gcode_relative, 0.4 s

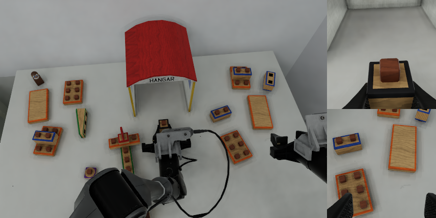R 251 -291 197, 71 0 -70, 0 -100 0, 62. L 385 -6 35, 94 -1 -34, -1 -100 0, 31. Camera 31 36 772, 50 -6 -86, -11 -99 0

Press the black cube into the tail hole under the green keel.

T1 G91 G1 X0.0 Y0.0 Z0.0 A0.0 B0.0 C0.0 S62.9
T2 G91 G1 X-0.5 Y-0.8 Z-10.7 A0.0 B0.0 C0.0 S0.0
